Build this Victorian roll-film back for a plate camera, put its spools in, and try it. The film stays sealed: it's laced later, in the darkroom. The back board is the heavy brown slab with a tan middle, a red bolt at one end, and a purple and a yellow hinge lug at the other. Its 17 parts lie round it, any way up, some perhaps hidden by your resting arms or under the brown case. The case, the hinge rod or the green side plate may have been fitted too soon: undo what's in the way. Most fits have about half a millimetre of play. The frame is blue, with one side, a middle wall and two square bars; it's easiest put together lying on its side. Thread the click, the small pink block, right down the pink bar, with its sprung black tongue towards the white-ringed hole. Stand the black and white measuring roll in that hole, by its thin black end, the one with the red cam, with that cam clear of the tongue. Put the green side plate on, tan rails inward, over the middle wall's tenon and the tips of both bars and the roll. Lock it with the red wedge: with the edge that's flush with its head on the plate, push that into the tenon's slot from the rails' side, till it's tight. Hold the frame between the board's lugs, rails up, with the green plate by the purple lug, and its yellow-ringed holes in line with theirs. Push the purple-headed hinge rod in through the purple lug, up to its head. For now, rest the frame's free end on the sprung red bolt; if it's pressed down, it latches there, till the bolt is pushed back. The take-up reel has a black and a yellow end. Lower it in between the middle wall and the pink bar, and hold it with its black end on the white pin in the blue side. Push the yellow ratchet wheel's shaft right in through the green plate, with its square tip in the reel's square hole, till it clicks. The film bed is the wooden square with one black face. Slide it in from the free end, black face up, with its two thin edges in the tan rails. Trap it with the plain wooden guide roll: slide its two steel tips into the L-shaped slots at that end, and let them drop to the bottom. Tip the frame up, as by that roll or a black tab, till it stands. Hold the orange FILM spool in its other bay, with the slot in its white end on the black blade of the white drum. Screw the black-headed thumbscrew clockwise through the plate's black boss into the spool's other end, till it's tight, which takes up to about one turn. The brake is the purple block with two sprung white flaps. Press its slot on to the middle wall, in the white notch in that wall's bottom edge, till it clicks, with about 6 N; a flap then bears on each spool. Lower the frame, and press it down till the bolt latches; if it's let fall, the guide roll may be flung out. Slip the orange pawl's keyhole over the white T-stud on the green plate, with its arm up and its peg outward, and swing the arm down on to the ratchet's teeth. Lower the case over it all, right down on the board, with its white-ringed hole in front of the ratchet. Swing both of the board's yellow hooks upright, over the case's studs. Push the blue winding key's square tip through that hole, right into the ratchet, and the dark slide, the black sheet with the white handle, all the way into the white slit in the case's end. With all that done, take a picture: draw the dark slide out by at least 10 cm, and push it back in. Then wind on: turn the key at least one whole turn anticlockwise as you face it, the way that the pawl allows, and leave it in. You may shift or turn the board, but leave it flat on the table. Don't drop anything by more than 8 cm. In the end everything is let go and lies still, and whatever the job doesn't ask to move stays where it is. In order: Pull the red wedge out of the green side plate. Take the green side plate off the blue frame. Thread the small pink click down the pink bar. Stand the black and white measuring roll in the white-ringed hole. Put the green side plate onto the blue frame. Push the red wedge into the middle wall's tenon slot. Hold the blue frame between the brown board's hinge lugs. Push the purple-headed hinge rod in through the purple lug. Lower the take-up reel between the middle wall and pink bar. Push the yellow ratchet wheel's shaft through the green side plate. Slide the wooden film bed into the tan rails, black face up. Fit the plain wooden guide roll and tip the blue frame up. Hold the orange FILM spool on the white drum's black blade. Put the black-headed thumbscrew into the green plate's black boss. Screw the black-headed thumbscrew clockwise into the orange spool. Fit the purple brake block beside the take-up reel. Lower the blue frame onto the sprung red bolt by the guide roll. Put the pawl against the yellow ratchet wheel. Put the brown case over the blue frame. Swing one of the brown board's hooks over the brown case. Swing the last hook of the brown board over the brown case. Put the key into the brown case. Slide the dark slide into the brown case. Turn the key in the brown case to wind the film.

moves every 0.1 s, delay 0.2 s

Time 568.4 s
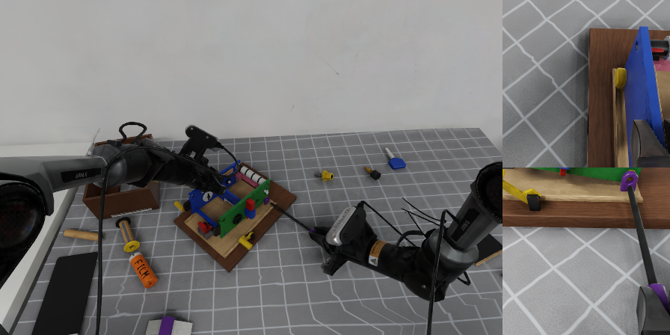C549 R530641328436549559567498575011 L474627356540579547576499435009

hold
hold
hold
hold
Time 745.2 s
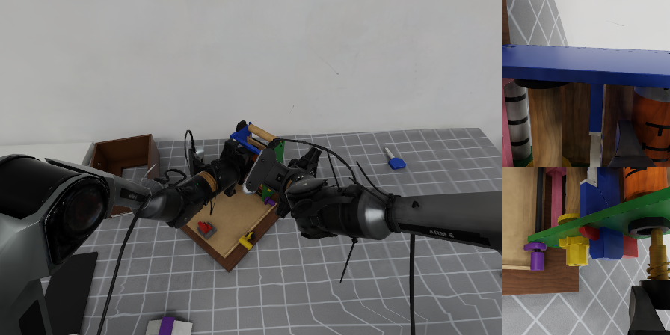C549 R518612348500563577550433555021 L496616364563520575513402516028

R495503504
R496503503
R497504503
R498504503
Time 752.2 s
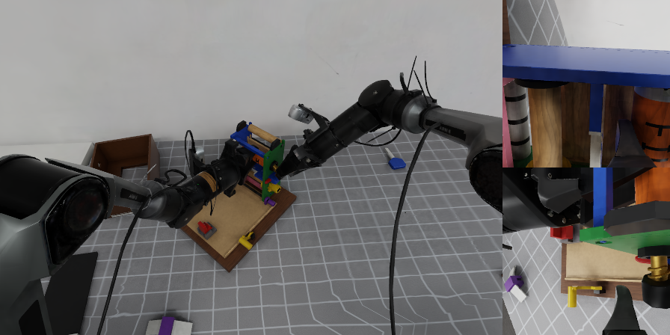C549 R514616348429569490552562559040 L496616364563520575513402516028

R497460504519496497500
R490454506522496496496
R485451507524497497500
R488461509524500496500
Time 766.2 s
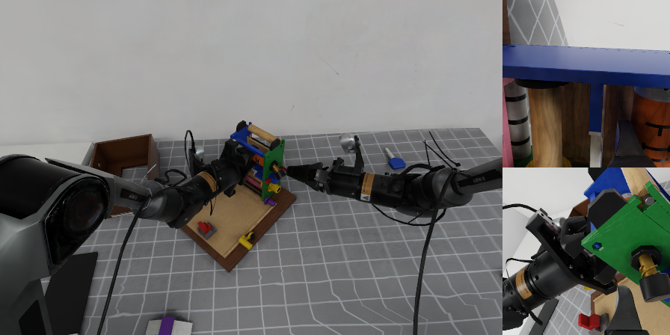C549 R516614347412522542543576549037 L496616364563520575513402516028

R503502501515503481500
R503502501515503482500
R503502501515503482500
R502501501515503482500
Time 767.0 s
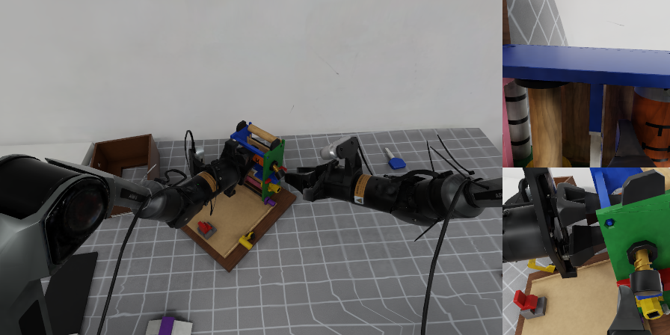C549 R517613346425536555566532568036 L496616364563520575513402516028

R501501500515502482500
R501502500515502482500
R501502500515502482500
R501502499515503482500
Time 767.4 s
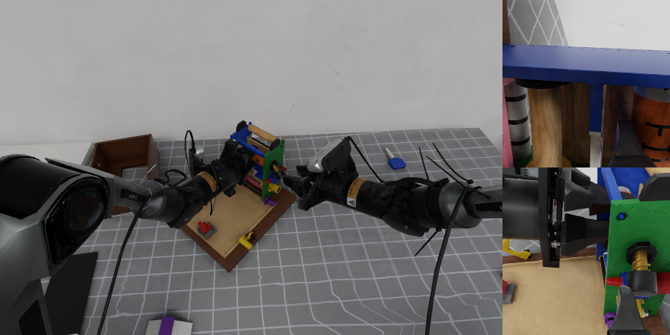C549 R517612346433539563570506571036 L496616364563520575513402516028

R501501499514503482500
R500501499514502482500
R500502499514502482500
R500502499514502482500
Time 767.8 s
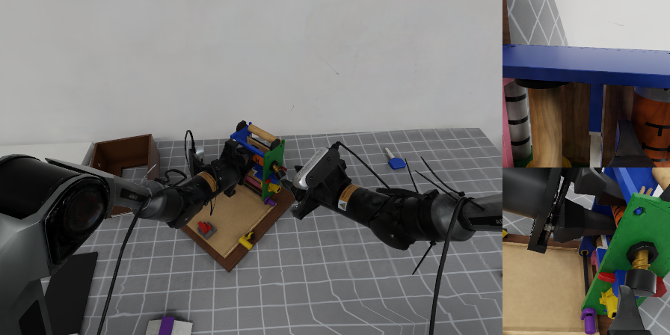C549 R516612346441539571569479569036 L496616364563520575513402516028

R500501499515502483500
R500501500515502483500
R500502501515502483500
R500503501515502483500
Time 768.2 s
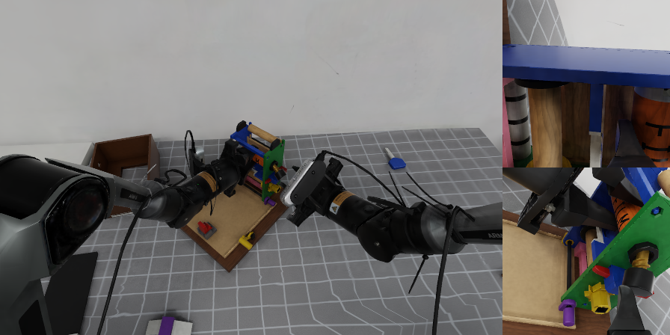C549 R516611345450537578563453563036 L496616364563520575513402516028

R500504501515502483500
R501504501515503483500
R501503501514503483500
R501503502514503483500
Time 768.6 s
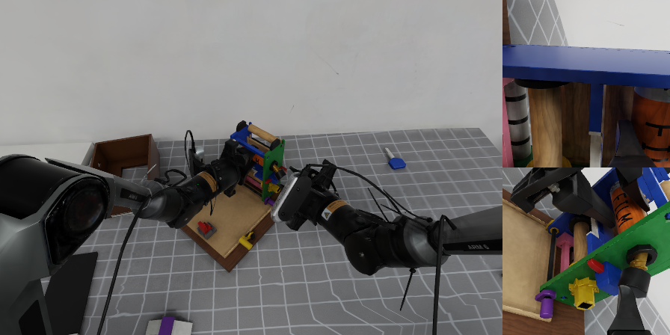C549 R515610345457531585551431551036 L496616364563520575513402516028

R500503503514502483500
R498502504515502483500
R496500505516502484500
R495499506516502485500
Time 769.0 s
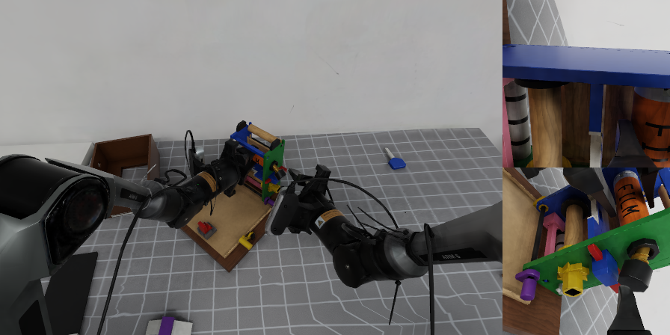C549 R515611345465525590536415538036 L496616364563520575513402516028

R496498505511501491500
R497497504505501496500
R498498503
R497499502
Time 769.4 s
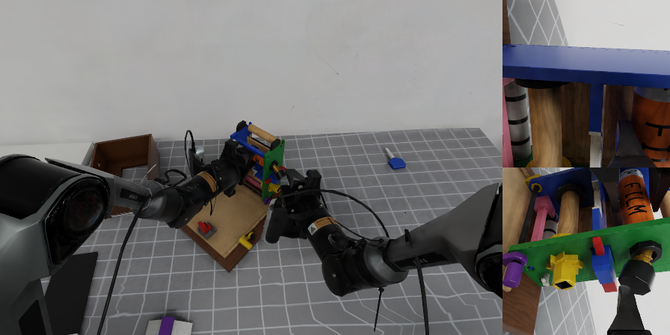C549 R514611346469517594521405524036 L496616364563520575513402516028

R497499502
R497499502
R498500501
hold
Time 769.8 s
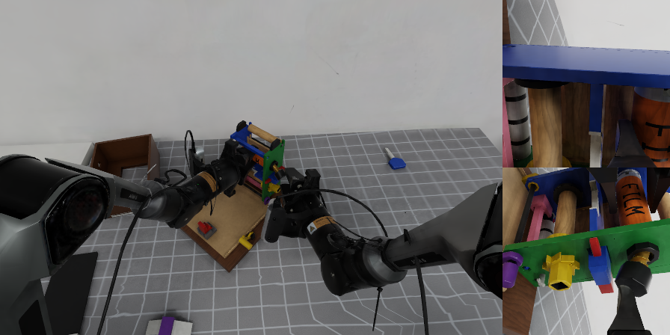C549 R514610346469516594521405523036 L496616364563520575513402516028

hold
hold
hold
hold
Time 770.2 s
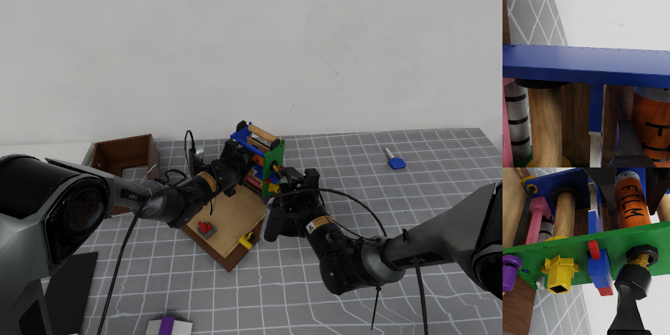C549 R514610346469515594521405523036 L496616364563520575513402516028

R499501503
R498501506
R498502507500499501500
R498503507
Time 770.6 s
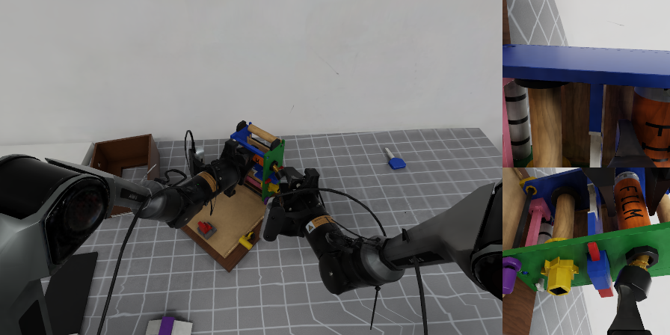C549 R513610346469515594522405523036 L496616364563520575513402516028

R498503508
R497502508
R497501508
R498500509
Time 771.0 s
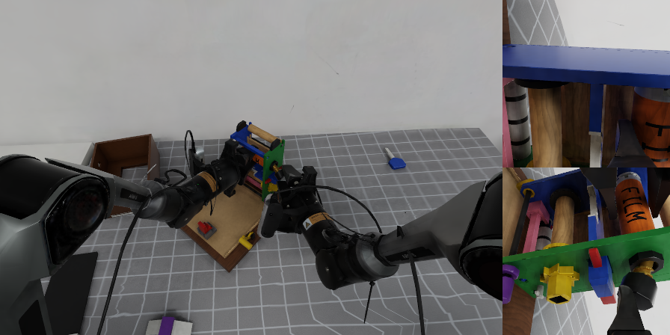C549 R513611348469515594523405523036 L496616364563520575513402516028

R498499509
R498501508
R498502506
R499502504
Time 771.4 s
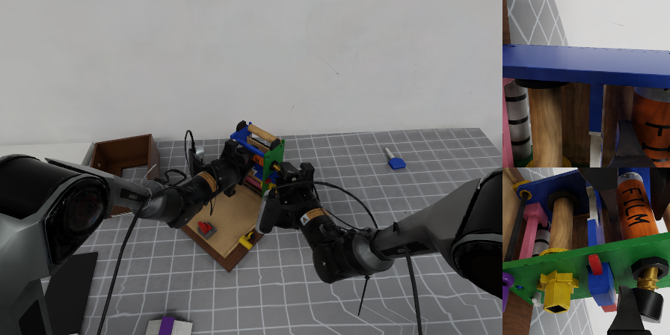C549 R512611351469515594524406523036 L496616364563520575513402516028

R499501503
hold
hold
R500500501500499498464
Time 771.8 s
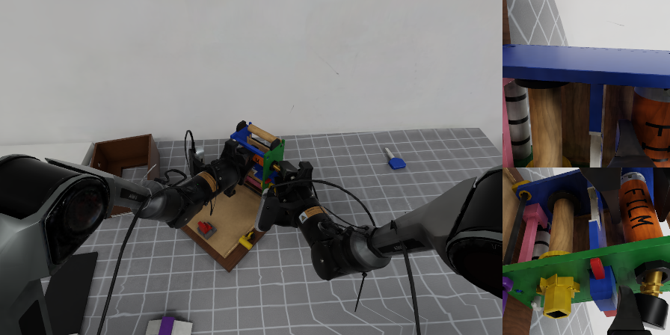C549 R511611352469515594524406523036 L496616364563520575513402516028

R500500501500499498464
R500500501500499498480
R500500501500499499481
R500500501500500499481
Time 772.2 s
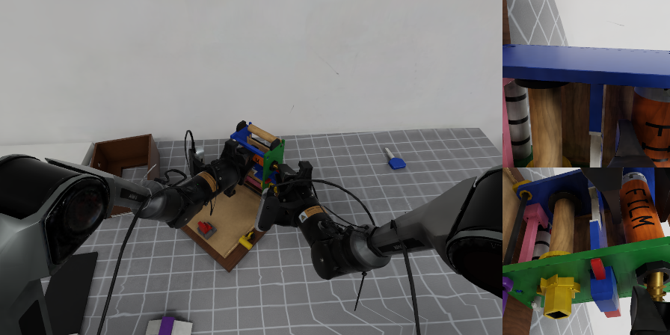C549 R511612352469515594523406523020 L496616364563520575513402516028

R500500500500500499481
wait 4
R499500501494499504490
R498499502489499509490
R498500502484499514490
R497500502482499516490
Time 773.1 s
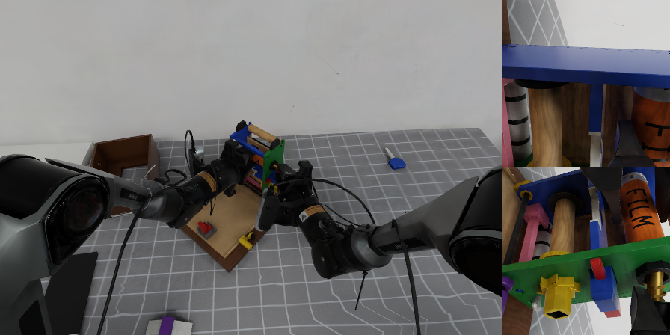C549 R511612352468517593524406525019 L496616364563520575513402516028

R497500502482499516490
R497500503481500517490
R497500503481500518490
R497501503481500518490
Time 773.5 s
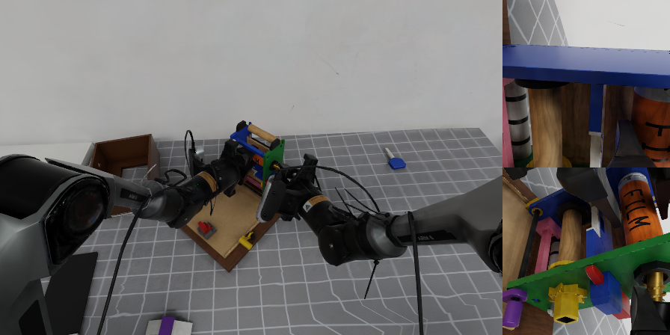C549 R512612352465527590535415540019 L496616364563520575513402516028

R497501502481501518490
R497501503481501518490
R497501502480501518490
R497502502480501518490
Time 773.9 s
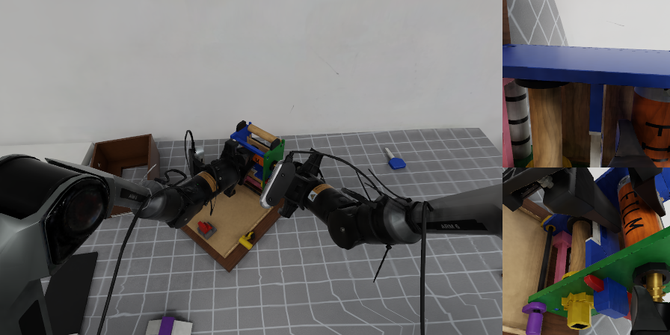C549 R512613353458539582550434557019 L496616364563520575513402516028

R497502503480501518490
R497502503481501518490
R497502502481501517490
R497502502482502517490
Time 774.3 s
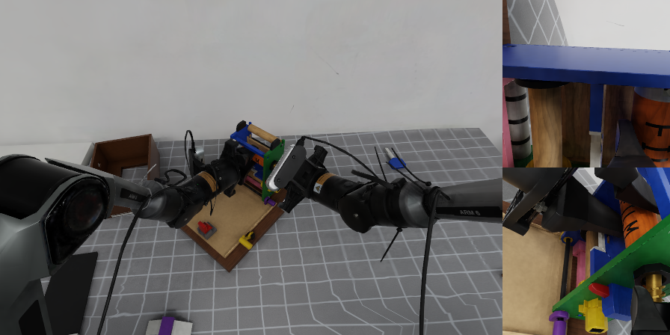C549 R512613353450548573559457569019 L496616364563520575513402516028

R497502503482502516490
R497502502483502516490
R497502503482502516490
R497503503482501517490
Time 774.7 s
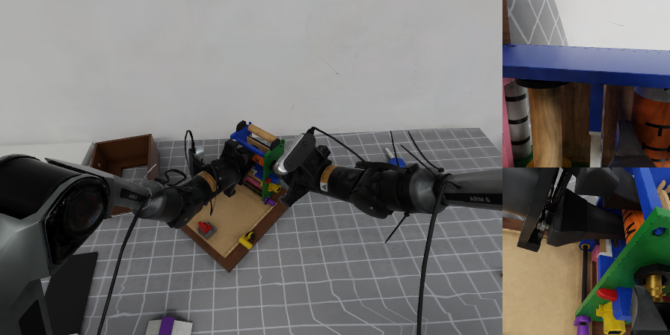C549 R511614353443552563564480574019 L496616364563520575513402516028

R497502503481501518490
R497502502480501518490
R497502503479502518490
R497502503479502518490
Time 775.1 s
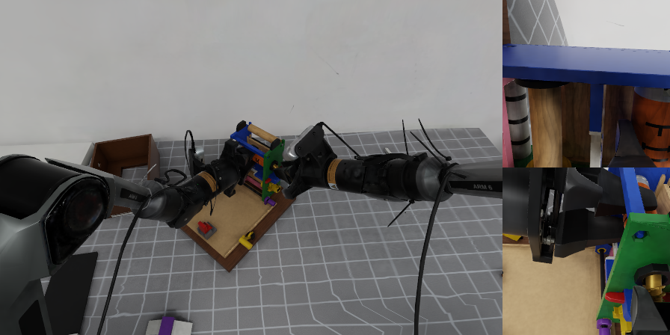C549 R511615352435553554565503576019 L496616364563520575513402516028

R496502502480501517490
R496502502480501517490
R496502503480501517490
R496502503480501517490
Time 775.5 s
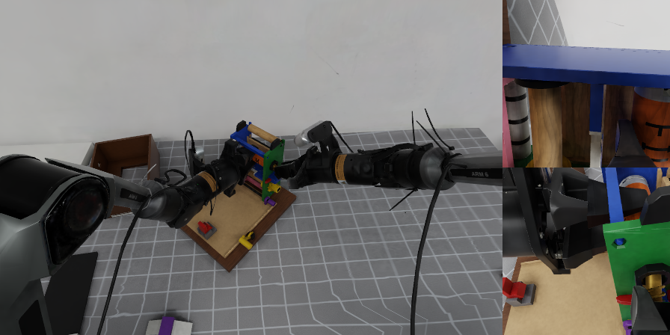C549 R511615352426551544563528573019 L496616364563520575513402516028

R496502502480501516490
R496502503481501516490
R497502503481502516490
R497502503481502516490
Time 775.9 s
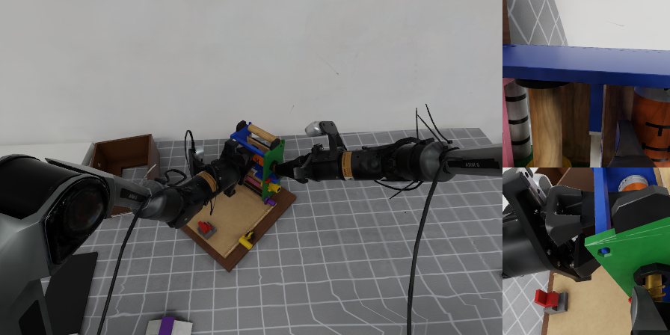C549 R511616352417545533554556563019 L496616364563520575513402516028

R497502503481501515490
R497502503481501515490
R497502503481501515490
R497502503481501515490
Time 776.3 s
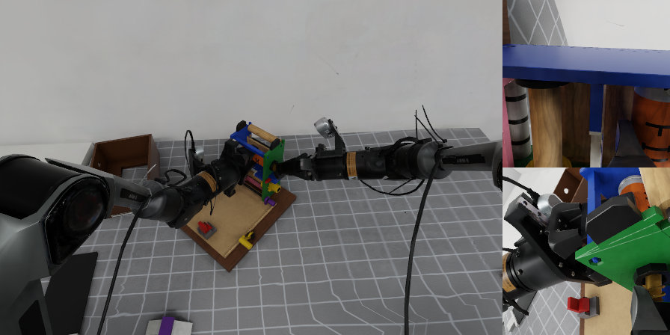C549 R510616351410535524543576549019 L496616364563520575513402516028

R497502503487502510490
R496502503493502506490
R496502503497502502490
R496502503498502501490
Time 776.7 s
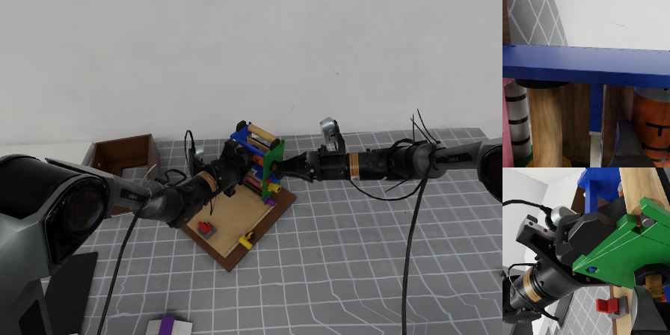C549 R510616351405526519532588535019 L496616364563520575513402516028

R497502503498502501490
R497502503
R496502503
R496502503
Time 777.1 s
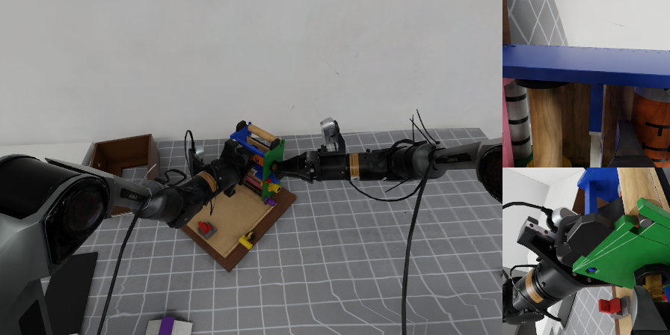C549 R510616350405526519531589534019 L496616364563520575513402516028

R498500502500501500490
R500499501500499500490
R500499501500499500520
R499499500500499500520
R499499500500500500515
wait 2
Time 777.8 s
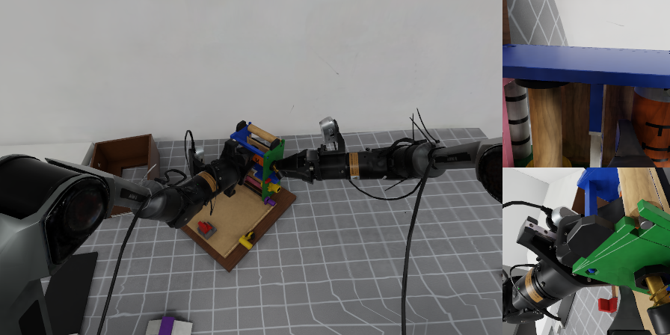C549 R510616351405526518531589534037 L496616364563520575513402516028

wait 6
R506498499
R514496497
R518496496505500496500
R519495494510500492500
R513496493515499488500
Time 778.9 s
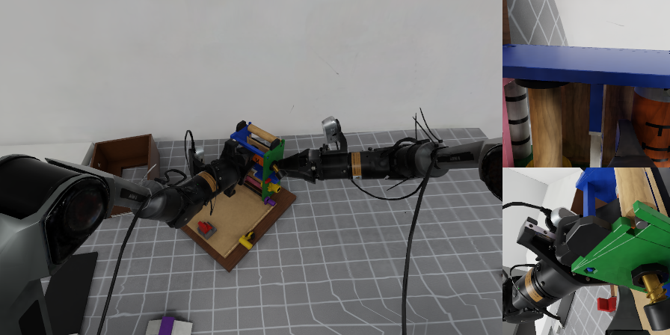C549 R511616351405527518532589534038 L496616364563520575513402516028

R509499494517500485500
R506501495518500484500
R503502496519500484500
R500502495519499484500
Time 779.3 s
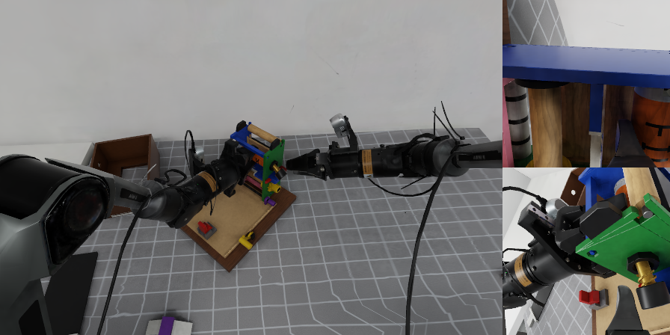C549 R516614350409535524542578547038 L496616364563520575513402516028

R500502495519500485500
R501501497518500485500
R501500498518501485500
R500499498518501486500
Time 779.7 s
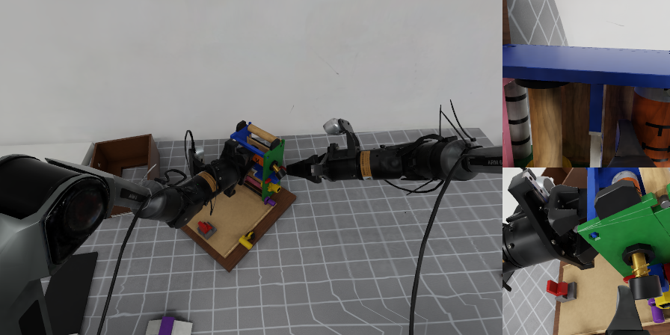C549 R517614349416545531554557562038 L496616364563520575513402516028

R500499498519501486500
R500499499519501486500
R500499499519502486500
R499499499519502485500
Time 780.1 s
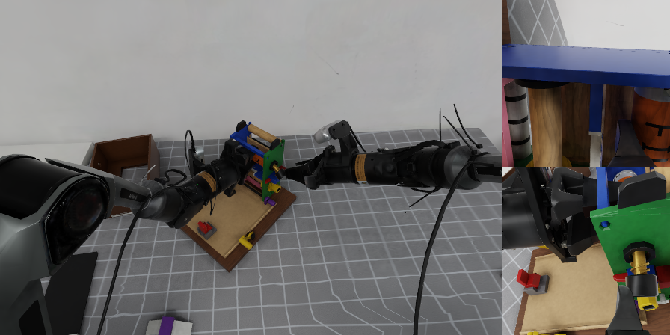C549 R517613349424550541561534572038 L496616364563520575513402516028

R499499498518502485500
R500499498518501485500
R500500497518501486500
R500501497517501486500
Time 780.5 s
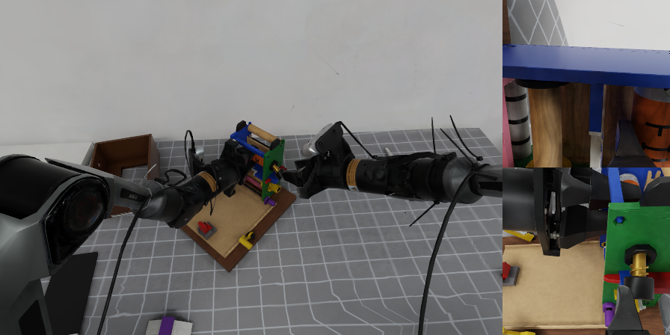C549 R517612349433552553565507576038 L496616364563520575513402516028

R499501497516501487500
R499501497515501487500
R499500496515501487500
R499501496516501486500
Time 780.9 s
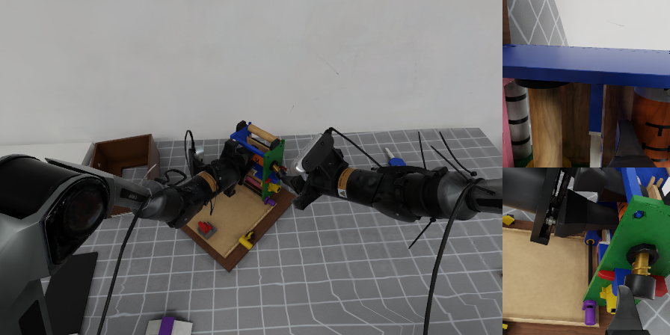C549 R516611348441550563564482575038 L496616364563520575513402516028

R499501497517501486500
R500500499519501486500
R501499500520501486500
R502502501519502485500
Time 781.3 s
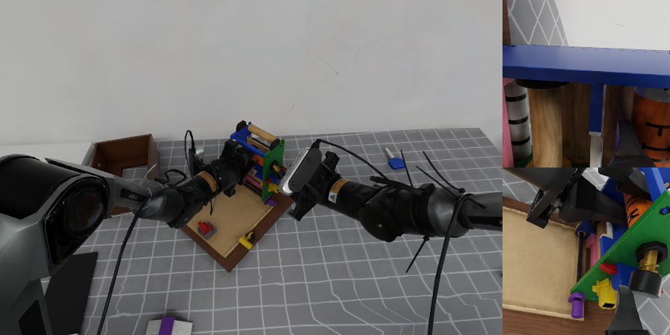C549 R515611346448548571559459570038 L496616364563520575513402516028

R502503501519503484500
R503503502519503484500
R504503502518503484500
R505502502518503484500
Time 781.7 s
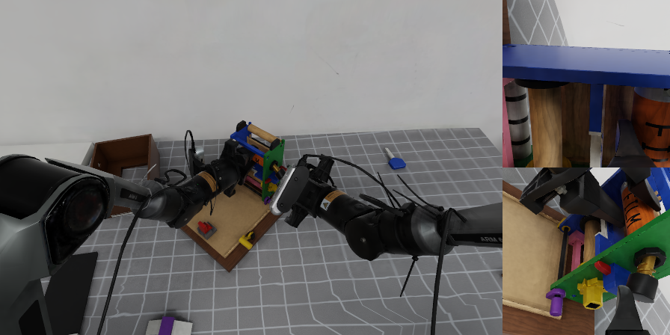C549 R514611346456540580550436559038 L496616364563520575513402516028

R504502501519503484500
R502501501519503485500
R502501502519502485500
R501501503519502485500
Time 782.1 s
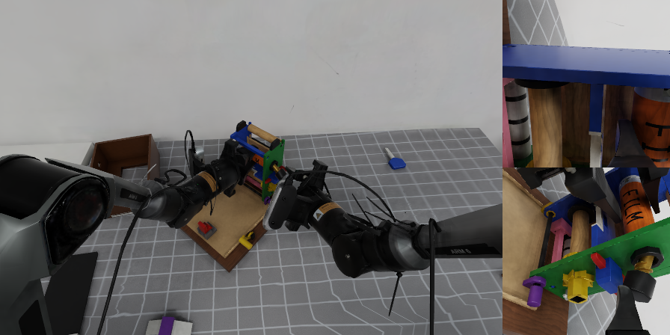C549 R514611346463530588537418544038 L496616364563520575513402516028

R500500504519502485500
R500499503514502490500
R501496503508501495500
R501495502504501499500
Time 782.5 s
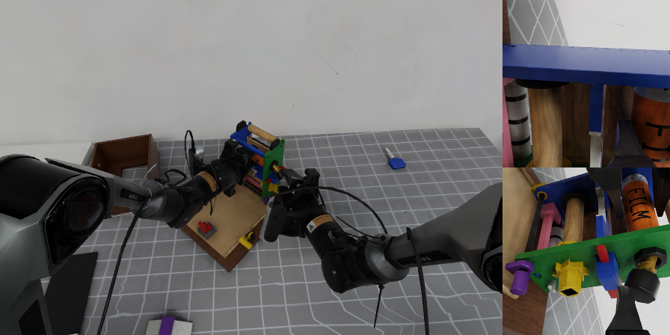C549 R513611346467519593522406527038 L496616364563520575513402516028

R501496502
R501496502
R501497502
R501497502
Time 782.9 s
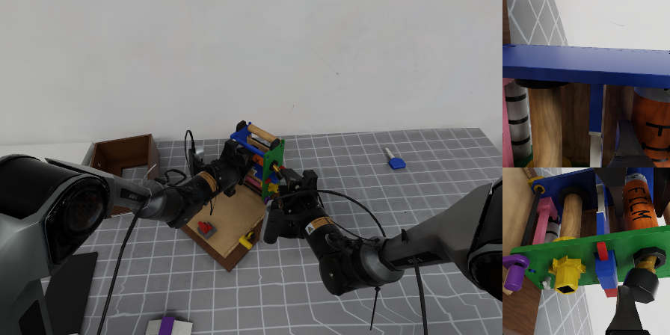C549 R513611346468516593519405523038 L496616364563520575513402516028

hold
hold
hold
hold
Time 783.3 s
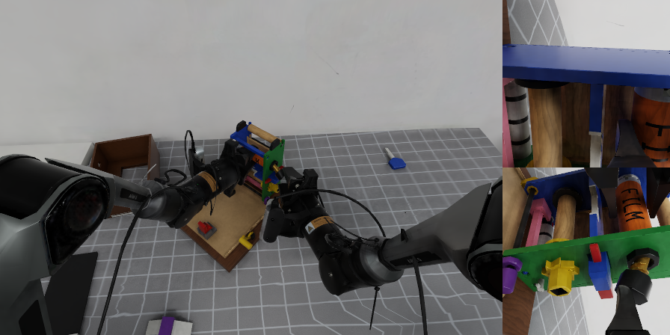C549 R513610346468515594520404522038 L496616364563520575513402516028

R499501503
R499501506
R499501506
R500501508
R499502508
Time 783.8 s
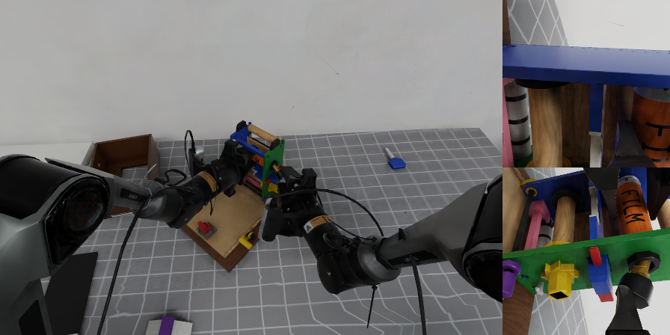C549 R513610347469514594520404521038 L496616364563520575513402516028

R498503508
R497504508
R496504508
R496502508
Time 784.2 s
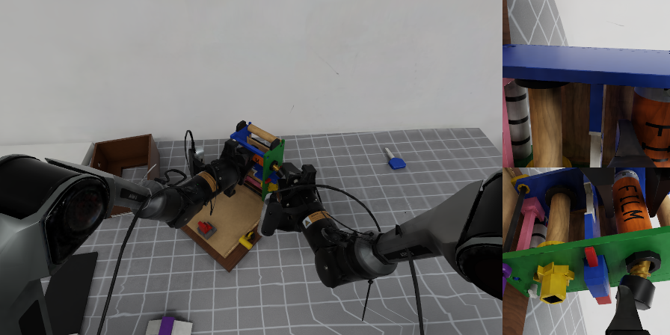C549 R513610349470514594521404521038 L496616364563520575513402516028

R496501507
R496502506
R497504503
R498504501
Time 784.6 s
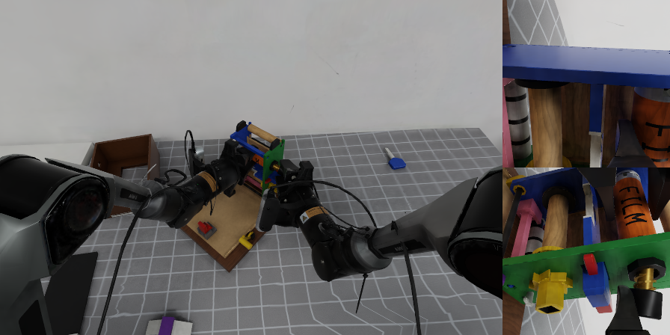C549 R512610352470513594522404520038 L496616364563520575513402516028

R499503500
R499503500
R499503500
R499502500
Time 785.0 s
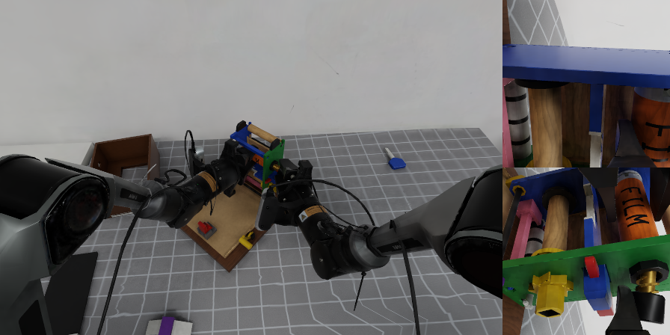C549 R512611352470513594521404520038 L496616364563520575513402516028

hold
hold
R500500500500500501462
R500500500501500501462
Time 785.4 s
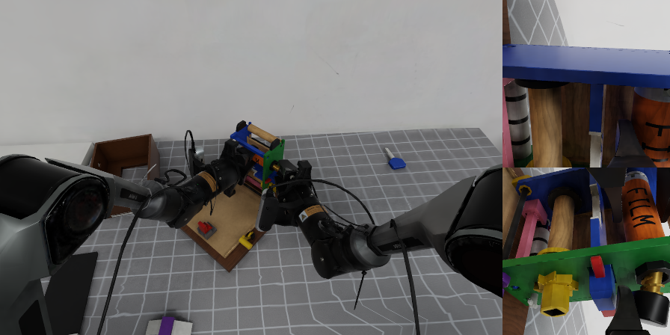C549 R511611352469515594520404522038 L496616364563520575513402516028

R500499500501501501478
R500499500500501501478
R500499500500500501478
hold
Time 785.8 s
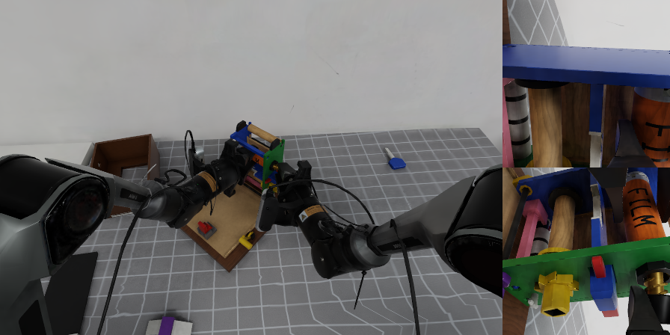C549 R511611352469515594520404522023 L496616364563520575513402516028

hold
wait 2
R499500501495500505490
R499501501489500510490
R498501501484500514490
